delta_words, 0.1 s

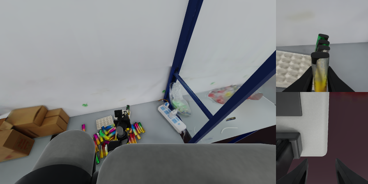R 260 884 2, 0 100 -1, 100 0 0, 38. L -87 633 396, 13 29 95, 97 -22 -7, 19. Base. Camera 717, 0 72 70, 100 0 0

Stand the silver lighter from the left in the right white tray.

R tipaway 0 close 1 L left 1 away 4 tipaway 2 ccw 1 close 5 B500500500
